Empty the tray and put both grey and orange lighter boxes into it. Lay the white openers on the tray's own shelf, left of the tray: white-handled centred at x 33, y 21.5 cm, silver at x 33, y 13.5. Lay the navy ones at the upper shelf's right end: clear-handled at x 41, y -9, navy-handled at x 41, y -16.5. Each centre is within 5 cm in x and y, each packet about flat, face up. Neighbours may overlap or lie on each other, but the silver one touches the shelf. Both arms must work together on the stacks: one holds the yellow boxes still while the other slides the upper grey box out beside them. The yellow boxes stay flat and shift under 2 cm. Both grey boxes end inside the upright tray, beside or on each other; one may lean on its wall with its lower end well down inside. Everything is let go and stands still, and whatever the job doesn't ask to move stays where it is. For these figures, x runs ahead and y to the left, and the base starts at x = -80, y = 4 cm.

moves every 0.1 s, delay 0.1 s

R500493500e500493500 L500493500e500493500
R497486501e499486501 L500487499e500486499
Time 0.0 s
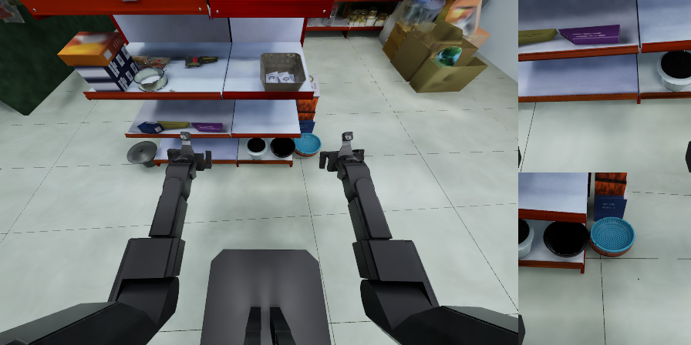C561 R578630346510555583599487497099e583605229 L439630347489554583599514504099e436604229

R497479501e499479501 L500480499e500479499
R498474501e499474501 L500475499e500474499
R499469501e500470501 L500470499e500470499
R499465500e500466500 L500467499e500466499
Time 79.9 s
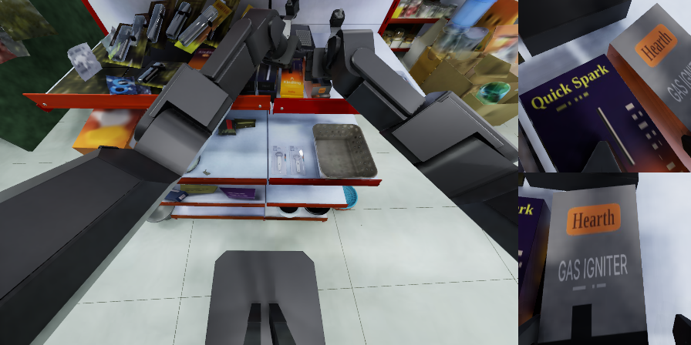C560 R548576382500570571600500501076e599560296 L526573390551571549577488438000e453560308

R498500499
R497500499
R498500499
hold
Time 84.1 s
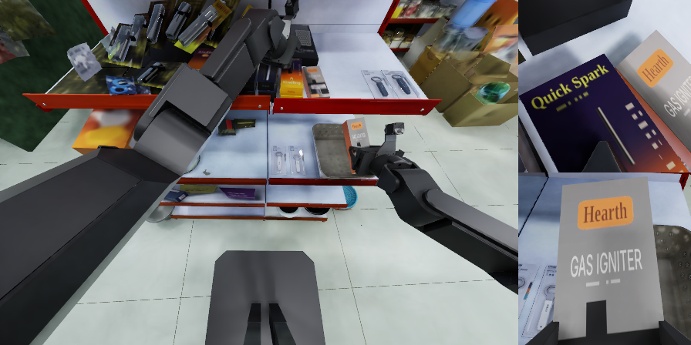C560 R577606331496546589600500505050e632571239 L526573390550571549577488438000e452560308

R516572522490506499490
R515557540489505499490
R511547551487504499490
R509537558488504499490
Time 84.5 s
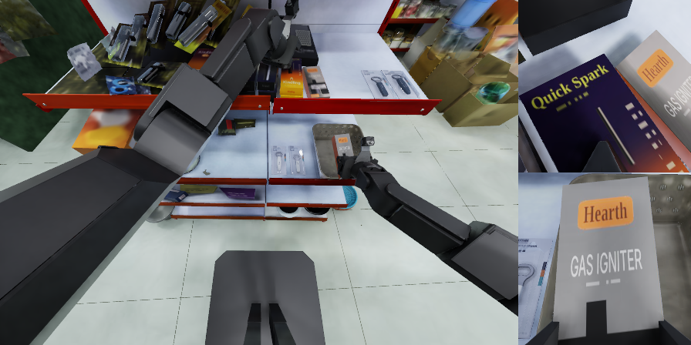C560 R580629342499557582600500501050e623580245 L526573390550571549577488438000e452560308

R508537556487503499490e468507548
R509547539489503499490e469510536
R510556524492504499490
R512560508493504499490
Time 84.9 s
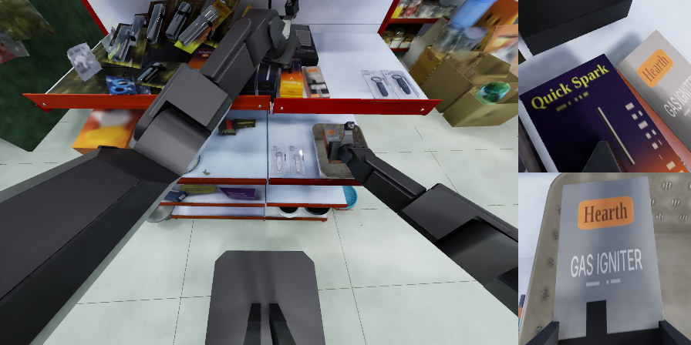C560 R579642362499566575600500501050e612584262 L526573390550571549577488438000e452560308

R512559501493504499490
R508543497495502500490
R505529497496502500490
R505513498
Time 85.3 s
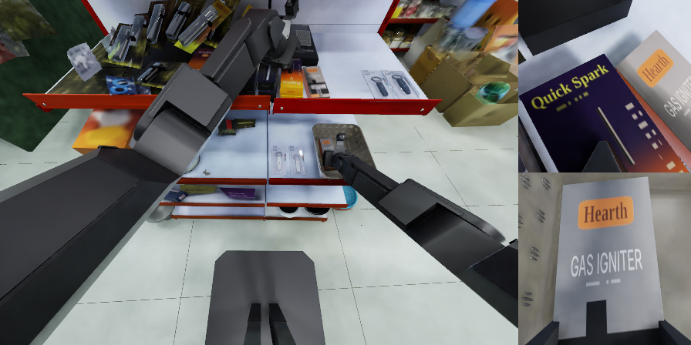C560 R582660364501570572600499499050e604587268 L526573390550571549577488438000e452560308

R502506499
R499503498
R498503499
R498503499
R498503498
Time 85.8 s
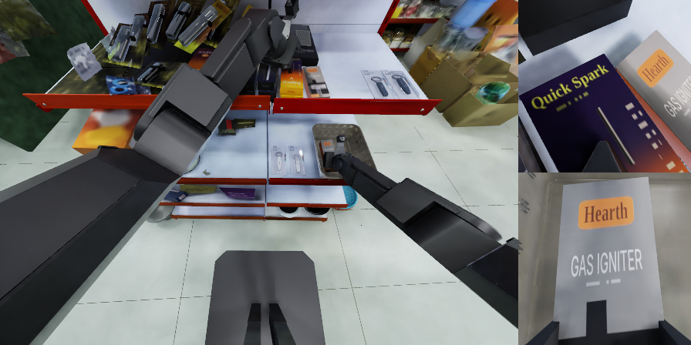C560 R583662364502571571600499498050e603587268 L526573390550571549577488438000e452560308

R499502499
hold
hold
hold
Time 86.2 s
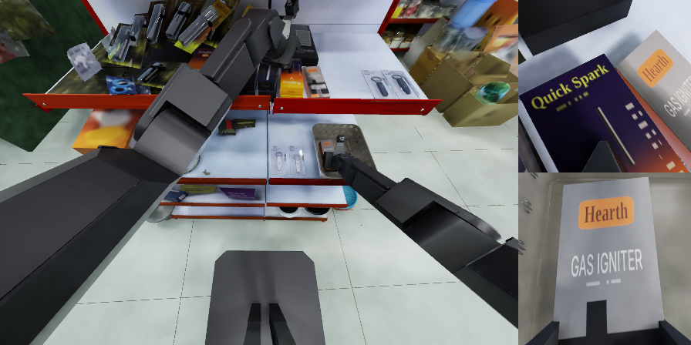C560 R583662364502571571600500498050e603587268 L526573390550571549577488438000e452560308

R500501498
R500501499
R499501499
R500501499
R500501499
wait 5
R499500499500500500524
R499500499500500500524
R499500500500500500521
hold
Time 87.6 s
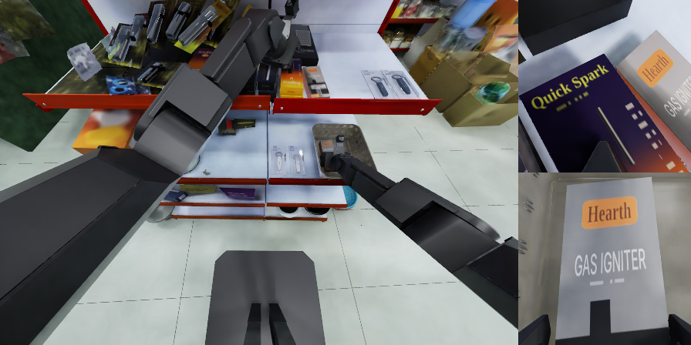C560 R582662364502571571600500498069e603587269 L526573390550571549577488438000e452560308

hold
R501498500
hold
R500479498502500500500
R501461495504500500500
R498441486508498500500
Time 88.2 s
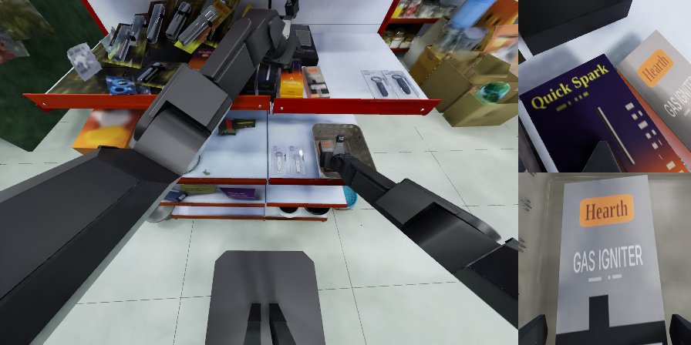C560 R581659363503571570600500496072e605587267 L526573390550571549577488438000e452560308

R502433479510499500500
R496436466513497500500
R492443457515497500500
R486442462512497501500e521496459
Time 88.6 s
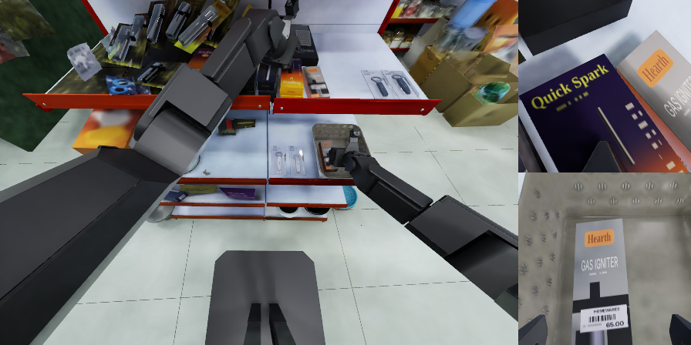C560 R583638352505562578600499495072e616584254 L526573390550571549577488438000e452560308

R483435472509497501500e516494473
R480422492509498502500
R480421500508497500500
R480421505508497500500
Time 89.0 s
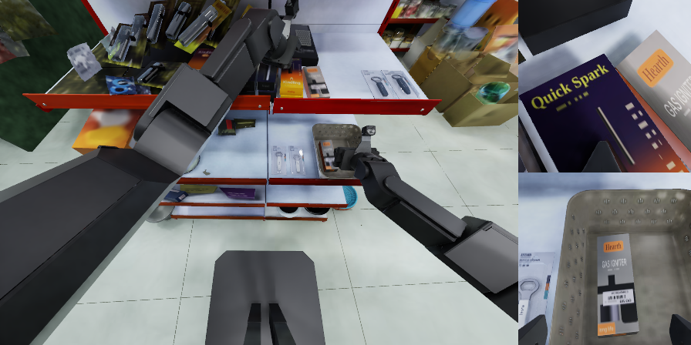C560 R577617342504556583600500496072e622582245 L526573390550571549577488438000e452560308

R479422504507498500500
R479424502506498500500
R478426502506497500500e497489528
R477428511504496501500e491487537
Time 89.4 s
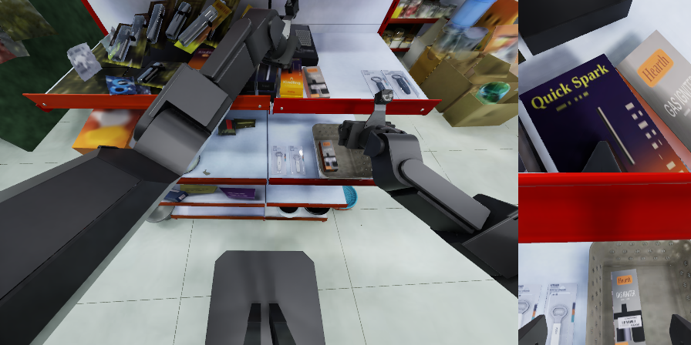C560 R570590343504553585600499496072e622577255 L526573390550571549577488438000e452560308

R472435518499495504500
R471451533495494505500
R474471541491492505500
R482495546485494505500
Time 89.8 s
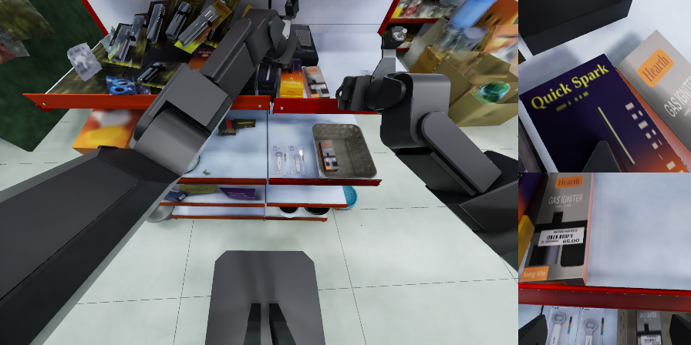C560 R559569351492558581600505506072e618570272 L526573390550571549577488438000e452560308

R488501547484496504500
R490501551486497504500
R488505552486497505500
R490517547490500503500e477484528
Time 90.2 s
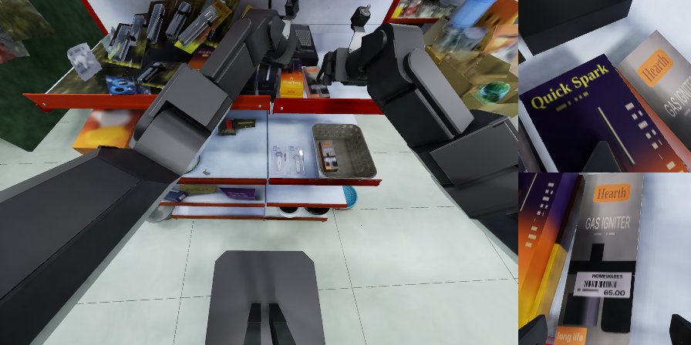C560 R550571368479574564598514516072e609564286 L526573390550571549577488438000e452560308

R494525543495502501500e479490520
R500521522497501499500
R502512507497502500500
R502501500
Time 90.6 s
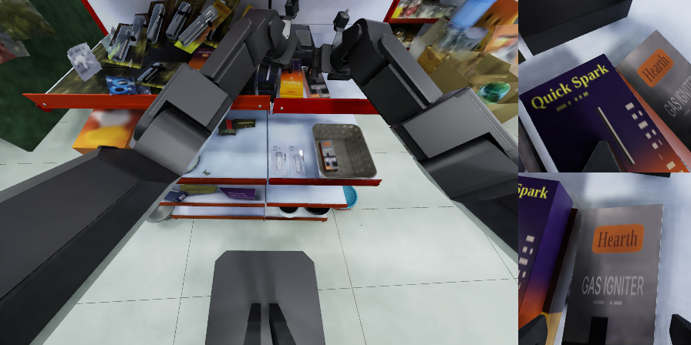C560 R547577381477577559597518514072e602561294 L526573390550571549577488438000e452560308

hold
hold
R500502498500500500511
R498504496500500500511
R499507496500500499506
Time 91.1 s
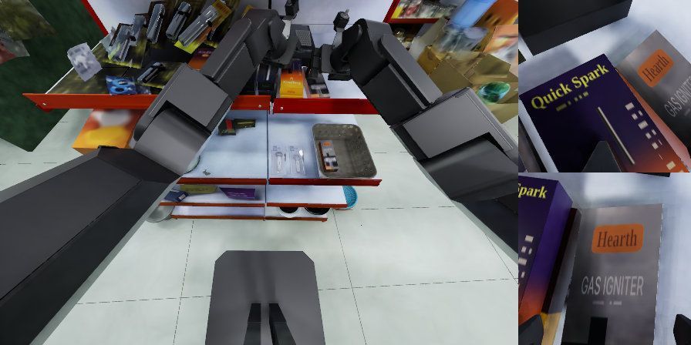C560 R547578381477577559597518514079e602561294 L526573390550571549577488438000e452560308

R498507497
R499507499
R500508499
R500509499
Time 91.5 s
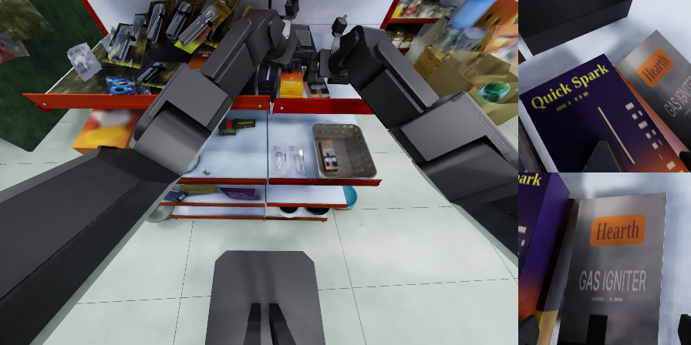C560 R547580381477578559597518514082e602562293 L526573390550571549577488438000e452560308

R500509499
R505506500
R510505500
R516504499502503497500
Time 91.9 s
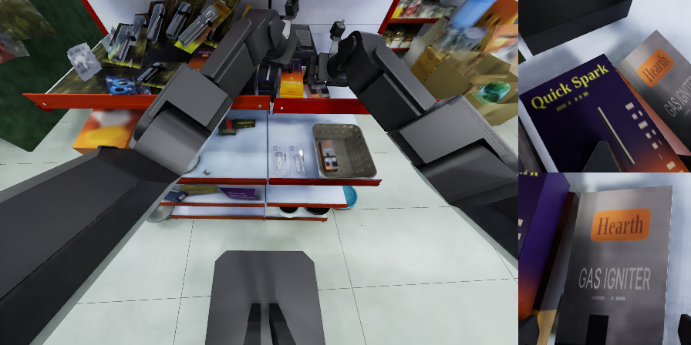C560 R546582381477577559597517516082e602563292 L526573390550571549577488438000e452560308

R519504498504505495500
R515503497506506491500
R507501496507506490500
R499502495507504492500
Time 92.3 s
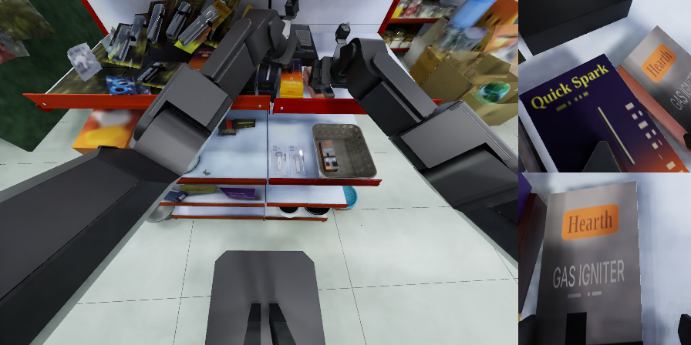C560 R552583381488575565599509508082e603564291 L526573390550571549577488438000e452560308

R498503495506503493500
R499503496503501496500
R497502497
R498499498
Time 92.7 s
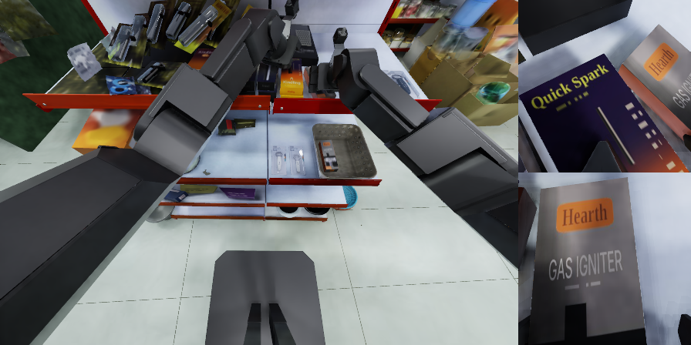C560 R553584380497571570600501504082e603565291 L526573390550571549577488438000e452560308

R498499498
R499499499
hold
hold
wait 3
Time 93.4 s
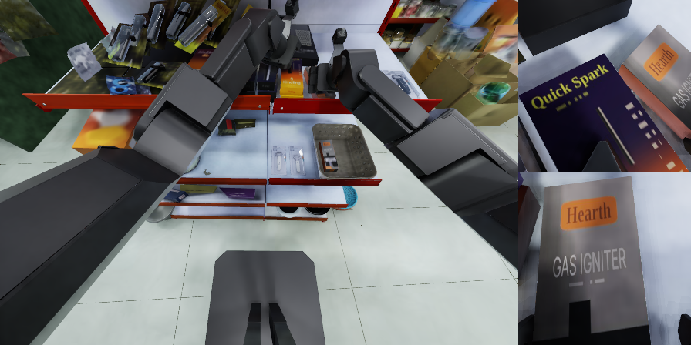C560 R552584380496571570600501505082e603565291 L526573390550571549577488438000e452560308

R500499500500500500460
R500499500500500500460
R500499500500500500460
R501499500500501500460
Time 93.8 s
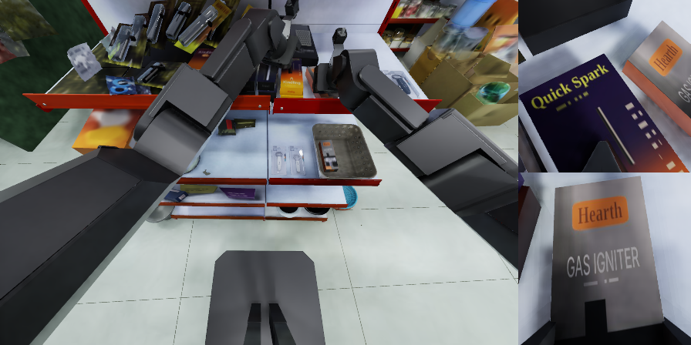C560 R552583379496571571600500505053e603565290 L526573390550571549577488438000e452560308

R500499500500500500460
R499499500500500500460
R500488500
R499476500
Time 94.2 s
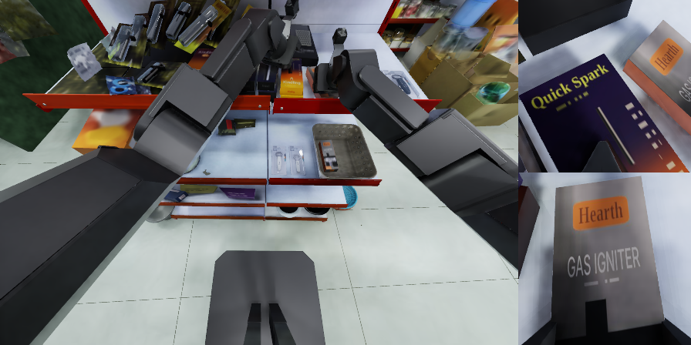C560 R552583379497571570600500504053e603565291 L526573390550571549577488438000e452560308

R500467502
R497461502503499500490
R497472501503499500490
R500485502
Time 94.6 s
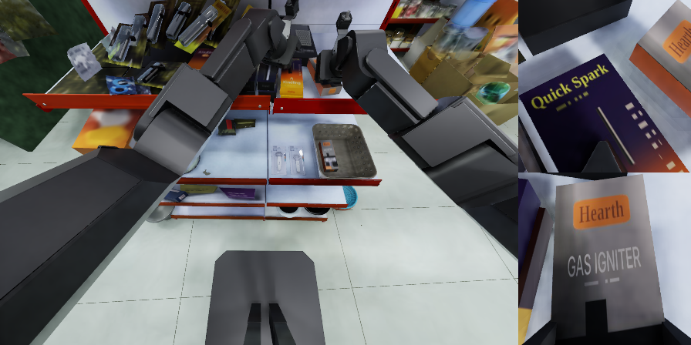C560 R551575379496572569600501504053e603561293 L526573390550571549577488438000e452560308

R503495501
R503495501
R503495502
R503495502
R503495502
R503496501
R502497501
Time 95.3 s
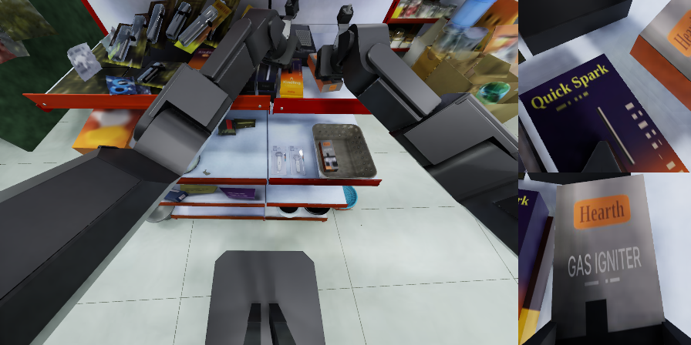C560 R551573379496571570600501505053e603560294 L526573390550571549577488438000e452560308

R501498500
hold
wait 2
R508498483503499500490 L501495501
R517497465506498500490 L501491501
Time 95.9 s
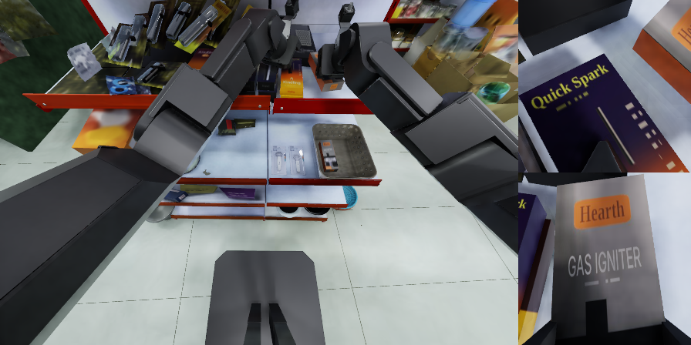C560 R552572379497570571600500504053e605561292 L526573390550571549577488438000e452560308

R525501447508497501490 L501488502
R526501440509497502490 L501486502
R524495437510496502490 L500480499503499498500
R523492437511496502490 L499475496506498497500
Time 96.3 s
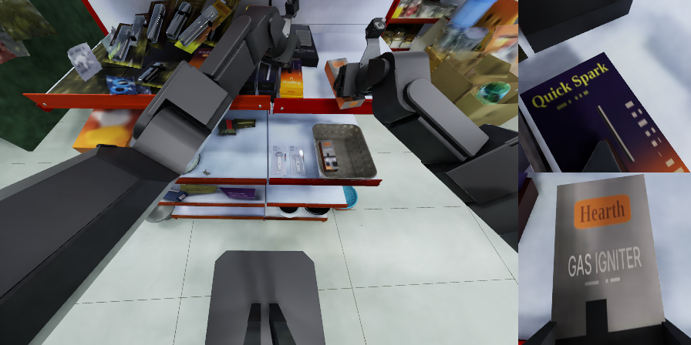C560 R562572360495562579600500507053e619564276 L525573390549573548578488439000e452560308

R526498438510497501490 L493470484513497496500
R527505438508497501490 L489471472517497494500e475529481
R529524449505499502490 L481478454514497494500e467536473
R531539461503501501490e520497431 L471479447511496498500
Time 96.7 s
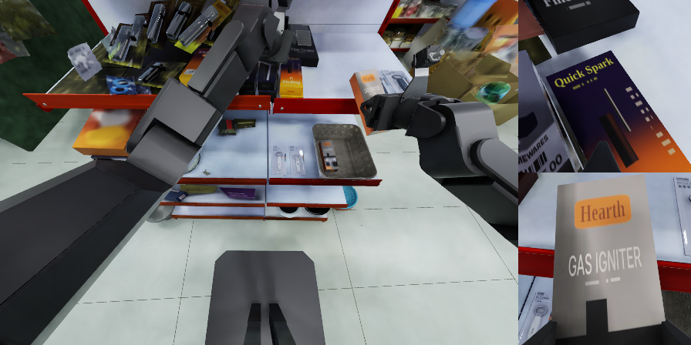C560 R573571337492547588600499510053e633564251 L519567383547564560583492444000e445567304

R531557478498503500490e507505448 L472477442511498497500
R532565491495505500490 L471477442511497497500
R535568501495507500490 L468479442510496497500
R535571501495507500490 L467479442510497497500
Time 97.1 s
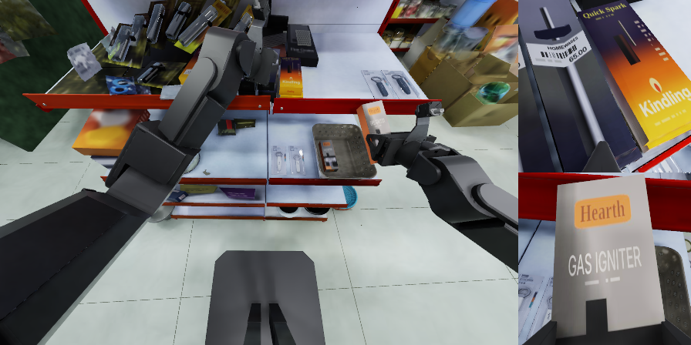C560 R583590329492544589600499509052e637565232 L505565363541559570587498451000e431578292

R533574501493507501490 L468479449510497497500
R532574503493508501490 L471479455509497497500
R530570514492507500490e482527503 L484483474506498497500
R525570522489506500490e479528515 L495485490505500497500e488493499
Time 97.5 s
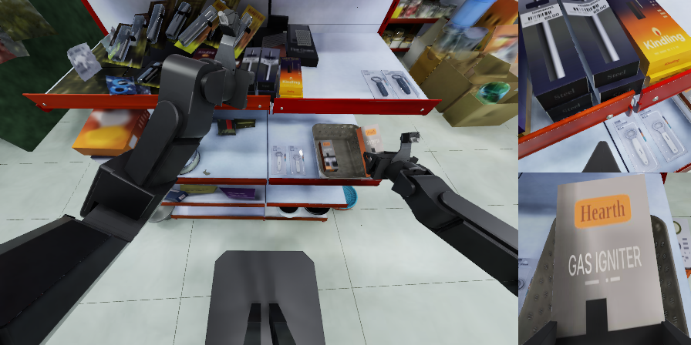C560 R594614332497548588600499504052e634570229 L493562345537553576589501455000e421584281

R520555542489506500490 L499488499503500497500e491489506
R516541554489504500490 L500490498
R511534558490504500490 L502485500504501499500
R508539553488504500490 L503485499504501498500
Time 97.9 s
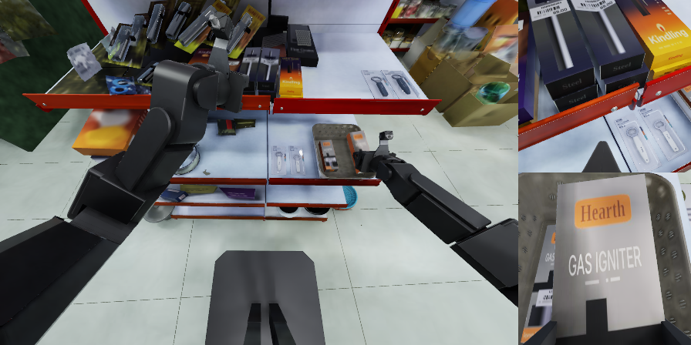C560 R599632349500560580600499500052e626578242 L491562344537552577590500457000e417583280

R505550535489503500490 L501488500503500498500
R506557521491503500490 L501494500e493488507
R507563505492502500490 L500496501e491487507
R507563498493503499490
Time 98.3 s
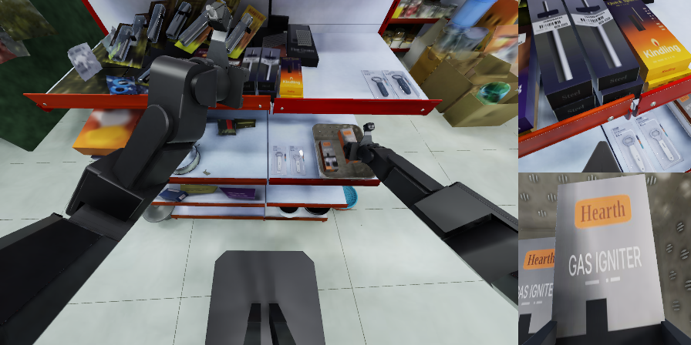C560 R600647364500567574600500500052e616581260 L492559344538549578590499456000e417582281

R506544496495503499490 L499501499
R503528496496502500490
R501513498 Le494492503
R500506500 Le494492503
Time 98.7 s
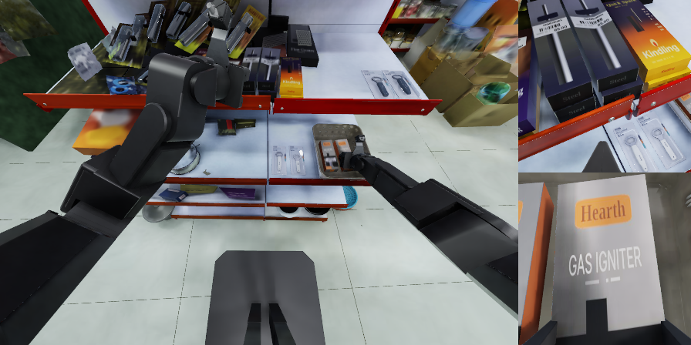C560 R602661363502570571600499498052e610584266 L492559344538549578590500456000e416580282

R496504499
R495504498 L500497501
R495505498
R496504499
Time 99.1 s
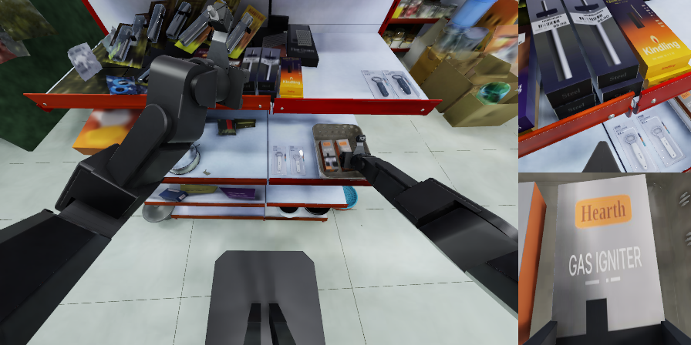C560 R602661364502571571600499498052e609584266 L491559344538549578590500456000e415579282

R498503498
R499502499e497504497
R499502499
R500502498
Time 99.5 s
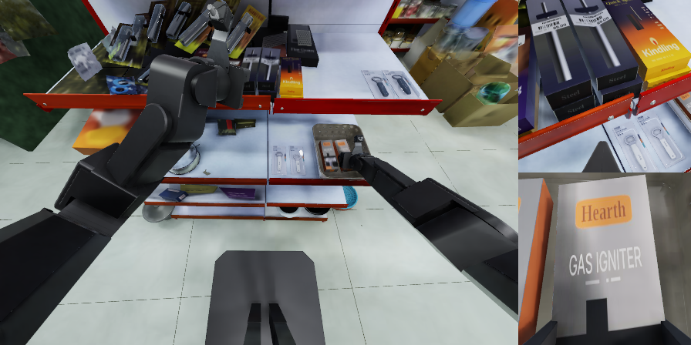C560 R601662364502571571600498499052e608584266 L492559344538549578590500456000e414578282

R502502497
R503501497
R502501497
R502501497
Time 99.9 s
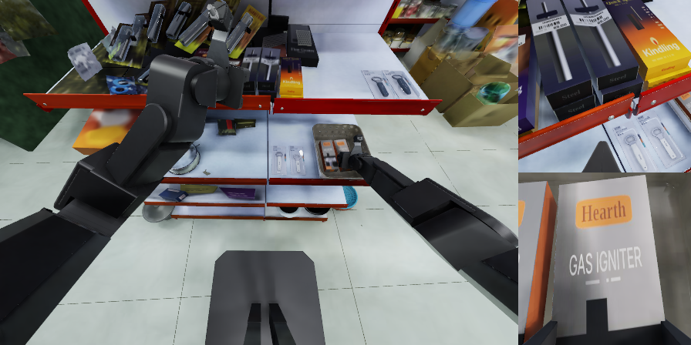C560 R600662364501571571600500498052e608585266 L492559344538549578590500456000e414578282

R500501498
R500501498
R500501498
hold
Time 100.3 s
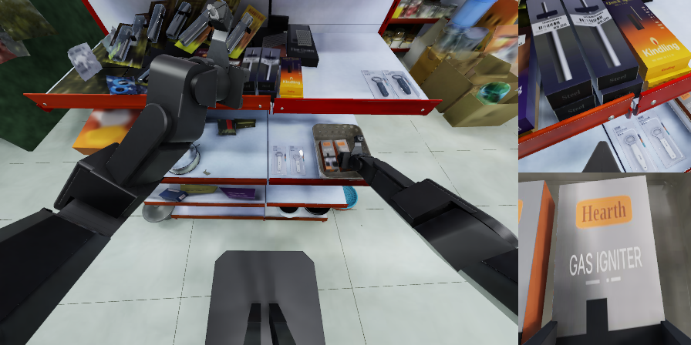C560 R600662364501571571600500498052e608585266 L492559344538549578590500456000e414578283

hold
hold
R500501499500500500518
R500500499500500500518
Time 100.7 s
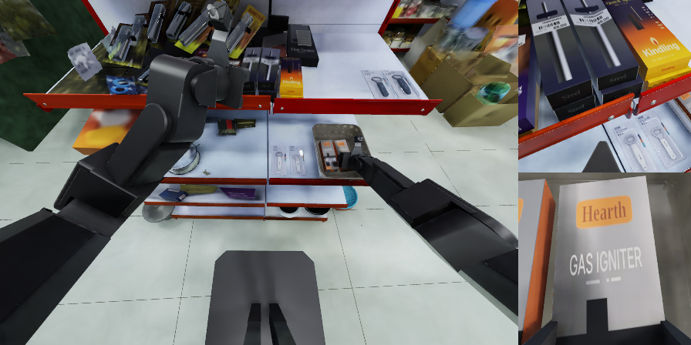C560 R600662364501571571600500498052e608585266 L492559344538549578590500456000e414578283

R501500500500500500516
hold
R501498502
R501498502
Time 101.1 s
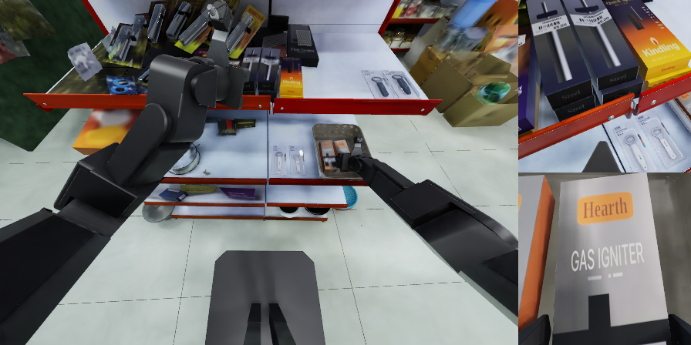C560 R600663363501571571600500498068e609585265 L492559344538549578590500456000e414578282

R501498502
R501479499502500500500
R501460496503501500500
R497440488508499501500
R494430484511498502500
R489438467513497502500
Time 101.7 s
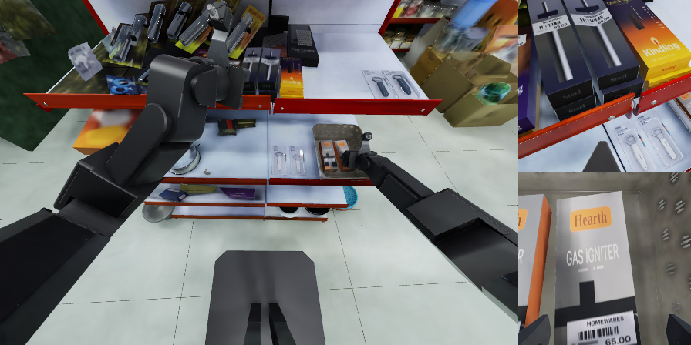C560 R603650358505569572600498495068e616584255 L491559344538549578590500456000e414578282

R488450454514497502500
R486466449511496502500
R489471455509497502500e513494450
R492477479506498502500e505497472
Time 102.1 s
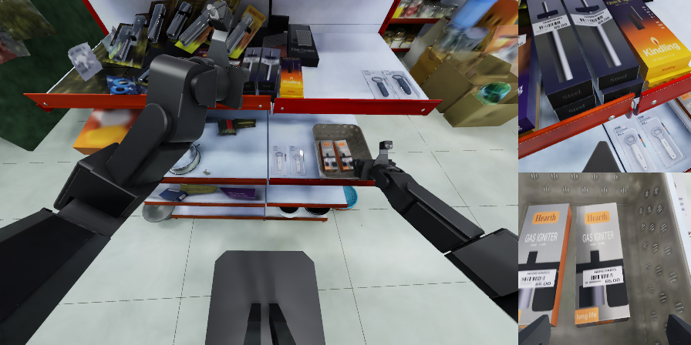C560 R601636339504558581600498497068e625581235 L491559344538549578590500456000e414578283

R494484496504499501500
R498488506
R497491505
R497491505
R497491505
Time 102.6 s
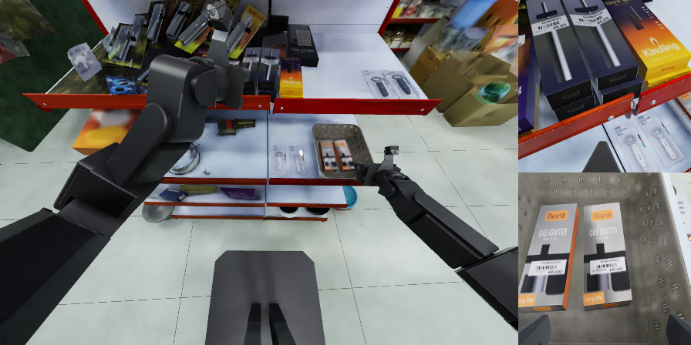C560 R600634335502556583600499497068e626581228 L491559344538549578590500456000e414578282

R498492504
R500495502
R501498501
R501498500
